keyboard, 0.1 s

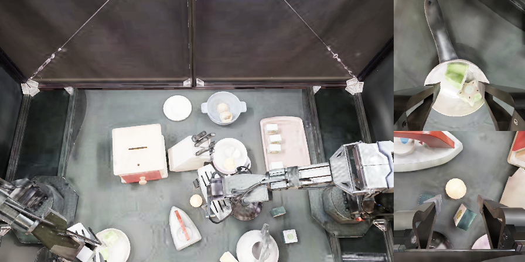R 20 977 187, -30 95 7, -40 -19 90, 52. L -272 976 30, -2 100 1, -49 -2 87, 55. Camera 1036, 1 92 38, 100 -1 0

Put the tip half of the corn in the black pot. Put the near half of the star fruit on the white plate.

R> a2 f8 w1 L> a1 f8
